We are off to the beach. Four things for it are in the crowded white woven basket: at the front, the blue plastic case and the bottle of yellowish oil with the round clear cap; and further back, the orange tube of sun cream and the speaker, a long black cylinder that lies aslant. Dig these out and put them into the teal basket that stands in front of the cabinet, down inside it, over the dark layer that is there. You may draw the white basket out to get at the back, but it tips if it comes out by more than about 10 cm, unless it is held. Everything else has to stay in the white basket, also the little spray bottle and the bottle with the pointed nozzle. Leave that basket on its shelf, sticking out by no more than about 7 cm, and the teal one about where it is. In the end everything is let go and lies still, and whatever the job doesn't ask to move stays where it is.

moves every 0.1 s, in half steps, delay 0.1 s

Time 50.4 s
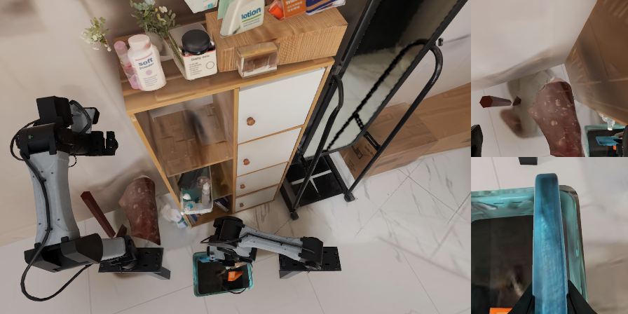C561 R478834297442581497496500600019 L396673354498588548600501503098

R495496488494494504490
R495494488494494504490
R495494488494494504490
R495496488494494504490
R495496488494494504490
R495494488494494504490
R495494488494494504490
R495494488494494504490
R501524488492494501490
R509554489490496499490
R507586487486496497490
R521608482481494493490
R521602480484496495490
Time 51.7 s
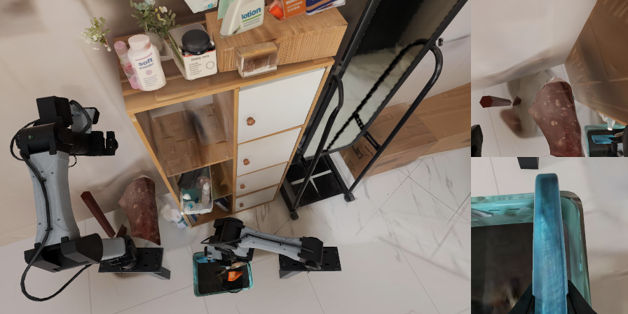C561 R474842297440580495494502600019 L396673354498588548600501503098

R515584483486496499490
R515566485488498499490
R519556487490498499490
R523538488492500497490
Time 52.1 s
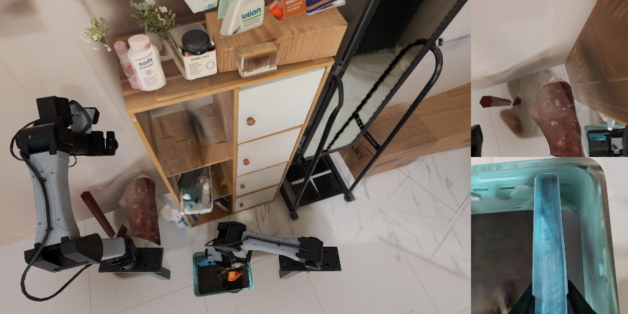C561 R473854296440579491493506600019 L396673354498588548600501503098

R525526488492500497490
R514510493496500498516
R500500496498498502516
R502502496498498500513
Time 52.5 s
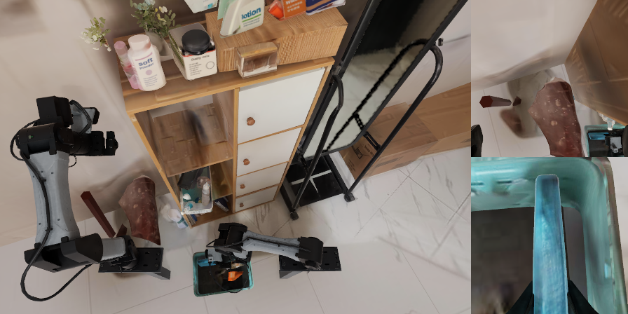C561 R473856296440579491493506600026 L396673354498588548600501503098

R502502496
R502502496
R504502496
R504502496
R504502496
R504502496
R504502496
R504502496
R504502496
R504502498
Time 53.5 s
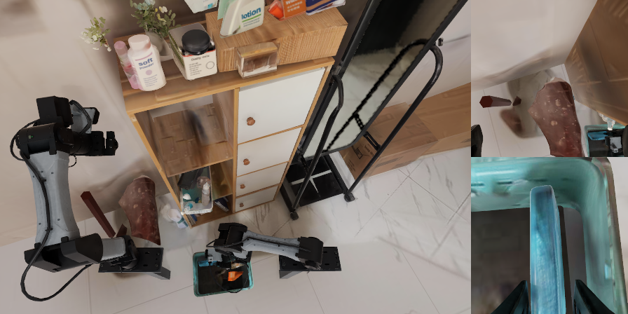C561 R473856296440579490492506600033 L396673354498588548600501503098

R504502498
hold
R504502500
R504502500
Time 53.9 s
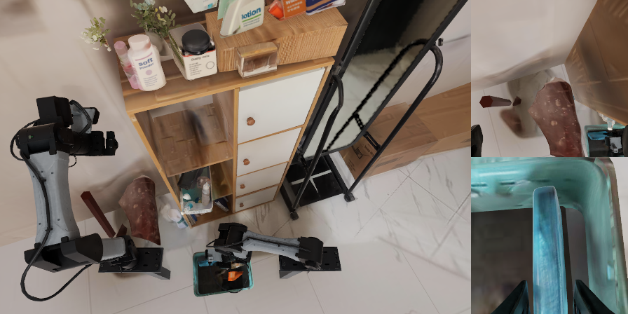C561 R473856295439579490492507599033 L396673354498588548600501503098

R496476506500500502500
R489448511500500506500
R491408513500498506500
R487378513500496506500
R491356519510490493500
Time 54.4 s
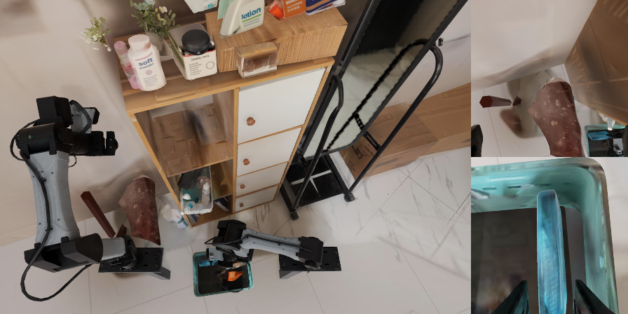C561 R475849296440579489492508599033 L396673354498588548600501503098

R498346526516486479500
R496336528524480476500
R485328535531478482500
R485332537537476487500
